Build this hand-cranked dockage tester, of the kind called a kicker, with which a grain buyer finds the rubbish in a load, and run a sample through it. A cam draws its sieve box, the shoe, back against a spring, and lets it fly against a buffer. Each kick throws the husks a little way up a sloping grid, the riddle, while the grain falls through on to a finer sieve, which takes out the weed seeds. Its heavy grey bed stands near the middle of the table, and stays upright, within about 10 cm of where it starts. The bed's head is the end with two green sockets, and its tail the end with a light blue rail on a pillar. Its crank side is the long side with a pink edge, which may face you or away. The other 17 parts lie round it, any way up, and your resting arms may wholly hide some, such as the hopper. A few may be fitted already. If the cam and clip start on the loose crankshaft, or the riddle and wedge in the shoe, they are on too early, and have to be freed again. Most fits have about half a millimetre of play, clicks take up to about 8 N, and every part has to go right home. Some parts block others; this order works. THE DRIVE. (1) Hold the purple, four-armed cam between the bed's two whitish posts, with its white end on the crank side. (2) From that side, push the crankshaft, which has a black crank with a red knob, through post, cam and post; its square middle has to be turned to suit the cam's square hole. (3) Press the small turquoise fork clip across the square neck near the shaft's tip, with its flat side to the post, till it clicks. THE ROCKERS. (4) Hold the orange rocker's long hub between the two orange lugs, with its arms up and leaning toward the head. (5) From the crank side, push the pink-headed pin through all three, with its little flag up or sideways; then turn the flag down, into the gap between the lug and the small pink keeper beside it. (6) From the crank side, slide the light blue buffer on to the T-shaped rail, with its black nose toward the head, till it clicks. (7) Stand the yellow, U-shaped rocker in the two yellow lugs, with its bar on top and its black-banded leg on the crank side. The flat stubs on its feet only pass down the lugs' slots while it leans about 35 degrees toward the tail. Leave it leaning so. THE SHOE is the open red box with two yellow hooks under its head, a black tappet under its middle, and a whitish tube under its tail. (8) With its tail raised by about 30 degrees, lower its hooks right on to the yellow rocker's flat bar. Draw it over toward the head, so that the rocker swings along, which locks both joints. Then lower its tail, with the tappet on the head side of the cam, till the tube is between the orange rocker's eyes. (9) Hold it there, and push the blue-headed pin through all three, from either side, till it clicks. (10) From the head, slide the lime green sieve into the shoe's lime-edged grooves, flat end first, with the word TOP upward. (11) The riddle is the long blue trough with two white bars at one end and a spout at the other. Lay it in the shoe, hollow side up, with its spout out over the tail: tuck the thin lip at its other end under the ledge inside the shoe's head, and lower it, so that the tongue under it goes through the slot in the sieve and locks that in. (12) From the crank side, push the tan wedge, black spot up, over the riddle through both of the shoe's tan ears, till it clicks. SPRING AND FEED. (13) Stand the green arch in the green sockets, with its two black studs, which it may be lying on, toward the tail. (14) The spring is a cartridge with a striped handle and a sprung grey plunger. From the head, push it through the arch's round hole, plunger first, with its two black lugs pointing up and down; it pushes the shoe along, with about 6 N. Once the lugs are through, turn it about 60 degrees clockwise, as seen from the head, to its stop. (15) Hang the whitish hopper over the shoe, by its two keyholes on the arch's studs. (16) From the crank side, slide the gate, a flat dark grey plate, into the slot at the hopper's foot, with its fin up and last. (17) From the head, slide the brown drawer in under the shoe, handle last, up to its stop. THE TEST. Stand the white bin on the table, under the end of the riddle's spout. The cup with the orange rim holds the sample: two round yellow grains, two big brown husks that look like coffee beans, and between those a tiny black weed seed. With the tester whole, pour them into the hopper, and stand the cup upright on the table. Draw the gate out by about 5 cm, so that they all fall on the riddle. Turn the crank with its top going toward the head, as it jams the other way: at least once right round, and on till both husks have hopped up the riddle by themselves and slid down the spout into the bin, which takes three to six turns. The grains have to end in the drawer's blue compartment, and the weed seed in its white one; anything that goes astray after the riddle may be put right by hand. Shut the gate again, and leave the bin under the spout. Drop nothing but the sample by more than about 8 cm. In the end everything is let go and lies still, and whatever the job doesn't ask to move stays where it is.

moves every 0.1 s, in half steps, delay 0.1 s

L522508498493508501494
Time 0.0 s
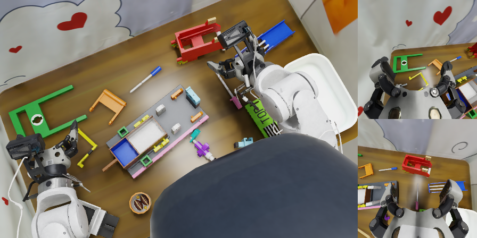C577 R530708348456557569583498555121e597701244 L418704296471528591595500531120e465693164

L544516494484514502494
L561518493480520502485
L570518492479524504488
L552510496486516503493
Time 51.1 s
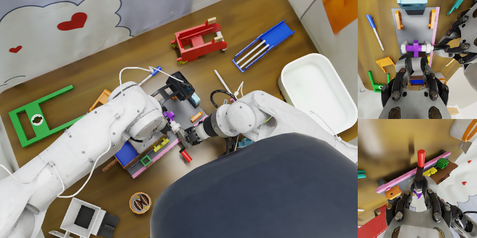C577 R502738293442580486434444450019e610693263 L488726304518597514563500422019e423649241

R503500497
R508500492
R506500492
R506500492
R508500490
R508500492
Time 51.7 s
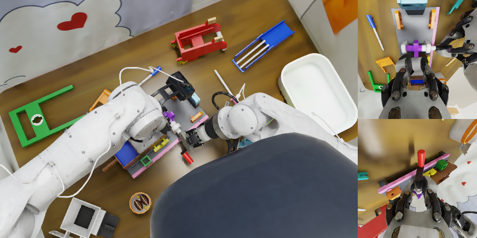C577 R504738291442580486434444449019e611692262 L488726304518597514563500422019e423649241

R503500497
hold
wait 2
R496500505499500502490
R494500510
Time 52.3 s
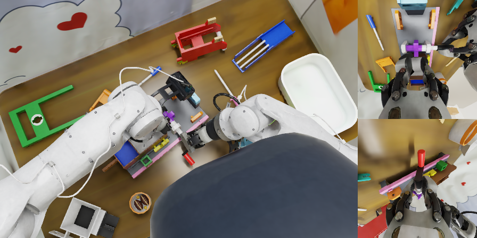C577 R504738291442580486435444450019e612692262 L488726304518597514563500422019e423649241

R493500512501502503490
R494500510504502500490
R495500511507500494490
R496500509504500495490
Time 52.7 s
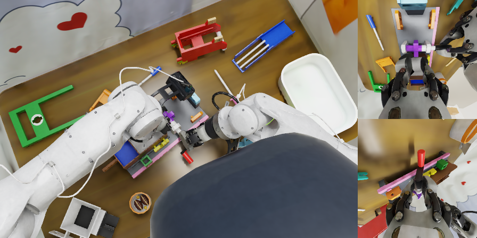C577 R503738292442580487434444449019e611693262 L488726304518597514563500422019e423649241

R497500507
R497500503495500507490
R497500503489500515490
R498500504491502511490
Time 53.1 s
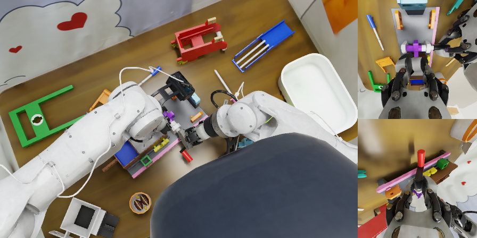C577 R502738293440579486436442449019e610693263 L488726304518597514563500422019e423649241

R499500502495502507490
R499500502504500495490e489508491
R500502504511502485490e485506505
R498500504510502487490
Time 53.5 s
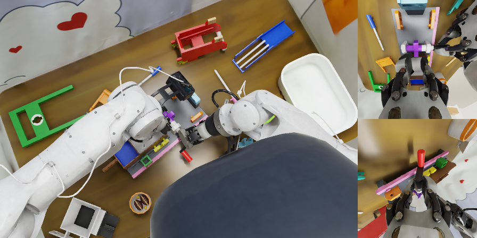C577 R502738293440578485436442450019e610693261 L488726304518597514563500422019e423649241

R498500504510500491490
R498500504499500502490
R497500503490500513490
R497500503489500517490
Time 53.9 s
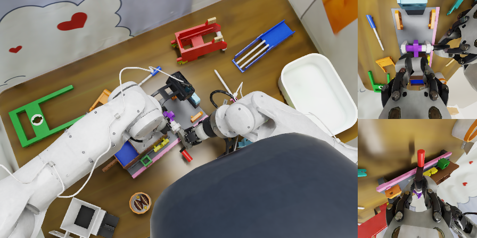C577 R502738293442580487435444449019e609694262 L488726304518597514563500422019e423649241

R499500502490500513490
R498500504500502500490
R498502504510502487490
R498502504514500482490
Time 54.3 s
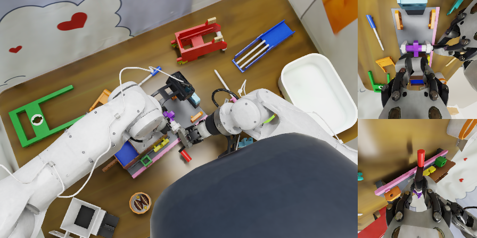C577 R502738293438577485437440451019e609694261 L488726304518597514563500422019e423649241

R500502504515500485490
R500500500500500500490
R500500500500500500490
hold
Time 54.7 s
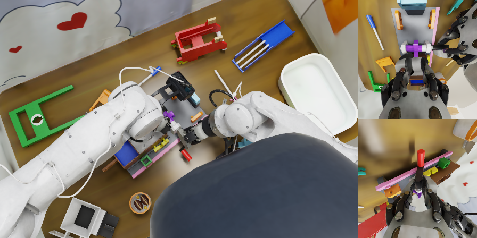C577 R502738294443582489433447448019e608694263 L488726304518597514563500422019e423649241

hold
hold
hold
R498500504
R498500506
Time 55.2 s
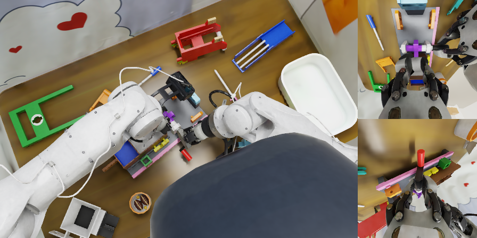C577 R502738294444582490433448448019e608694263 L488726304518597514563500422019e423649241

R494500508
R494500508
R494500508
R494500508
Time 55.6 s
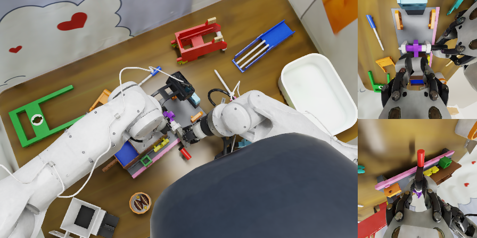C577 R501738295445583490433448447019e607694264 L488726304518597514563500422019e423649241

R497500507e504494512
R498500506e505494509
R498498506
R498498506
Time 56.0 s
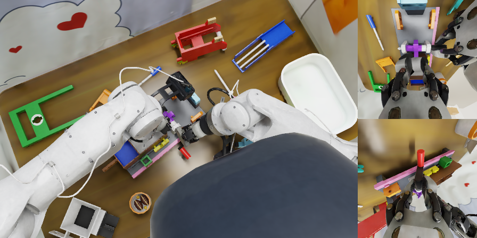C577 R501738295445583489433448448019e607693266 L488726304518597514563500422019e422649241

R498500506
R498500506
R498498506
R498498506
R498500504502502501520 L476494494501492498500
R499500502502500501520 L455486488504482495500
R499500502500500500518 L439482485505474493500
R502500496498500499505 L439480481506474492500
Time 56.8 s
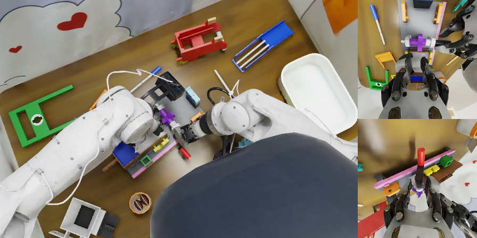C577 R501738296445583490432448447037e607693266 L482725302518597517569500428019e418648236

R502500496 L448484485505480493500
R502490494 L449484483504480495500
R504482495e509490515 L442480482505476493500
R504480500e510488517 L445482486505478493500
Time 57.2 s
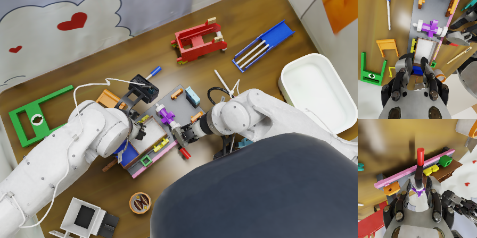C577 R501737295445583490432448448039e608693266 L472722299519595523579499439019e410647227

R510478502503494499500 L445482486505478493500
R515474500503492497500 L442480482506476492500
R513476501503494497500 L443484485505478493500
R516488504504488495500 L444484483504478495500e483500443
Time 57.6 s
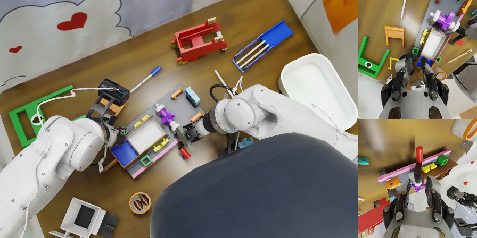C577 R503732296446584489433450445039e610690270 L458718296519593531589496455019e403644213

R522496505506482492500 L440480482505474493500e485498437
R520500504506484492500e512476533 L446484484505478493500
R520506504508482492500e512472533 L445484486505478493500
R526512506510476491500 L440482484505474493500
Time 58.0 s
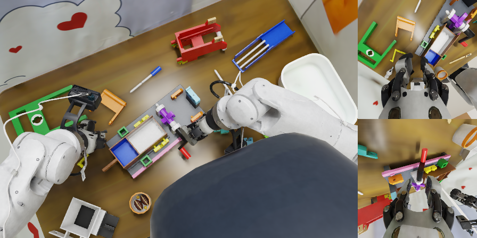C577 R507731296451586487438455436039e612687274 L447714293518591537595494470019e400643201

R522512505508480490500 L442482484504478495500
R522510505508480490500 L443482485504478495500
R525512502508476490500e507472531 L439480485505474493500
R522510505506482490500e509470530 L447486487504480495500
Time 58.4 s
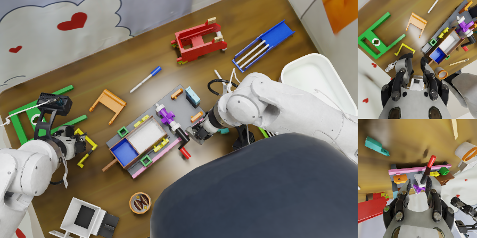C577 R511733297459590485447463423039e613683279 L434711289515589542599490487019e398639191

R526512506509478489500 L457488489504484495500
R530514506512470488500 L462488488504484495500
R536516506512470486500 L473492493503490499500
R534514508512470488500e506468528 L493496497
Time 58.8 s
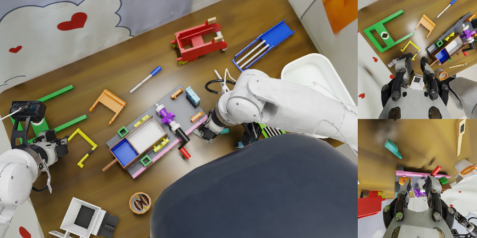C577 R517736298469594486460473412039e613678284 L425708287512588546599487499019e398636184

R534516506512470488495e507464531
R535516510512470486495
R534514508512470486500
R534514508512470486500
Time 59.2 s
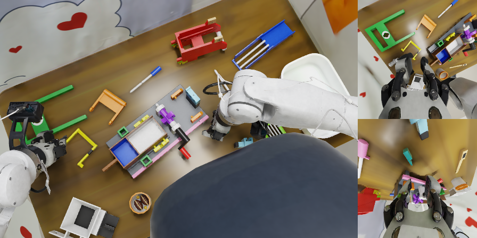C577 R523739299481598489479485403035e614673289 L425708287512588547599487499019e398636183

R534516506512470486500e502472522
R529514503509472489500e503468525
R522506505508480492500
R516506504507486494500
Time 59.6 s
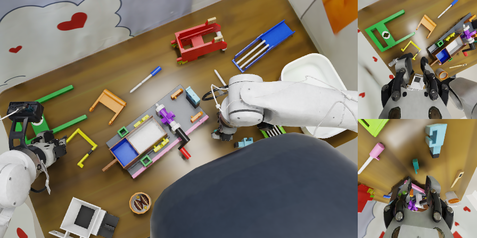C577 R529742301491599494498493400035e614669292 L425708287512588547599487499019e398636183

R517508501505484493500
R517508501505486493500e499478517
R516506502505488493500e499472519
R510502502504492495500
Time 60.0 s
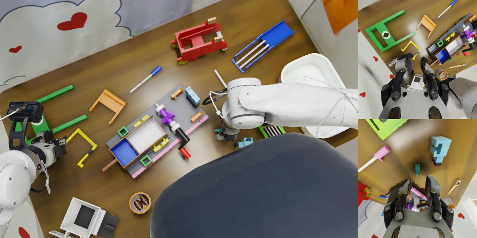C577 R532743301496600497508497400035e614667294 L425708287512588547599487499019e398636183

R508502501503492497500
R513504501504488495500
R513504501504490495500e497482512
R505502498e497482512
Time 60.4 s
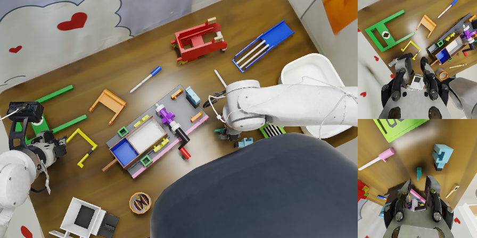C577 R534744302499600500515500401035e614664295 L425708287512588547599487499019e398636183

hold
hold
hold
hold
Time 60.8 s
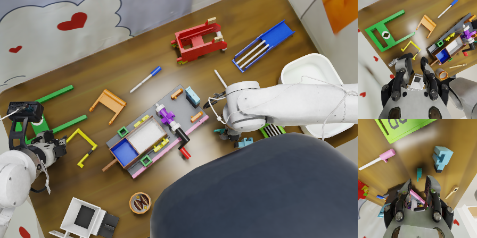C577 R535744302500600501516501401035e614663297 L425708287512588547599487499019e398636183

hold
hold
hold
hold
hold
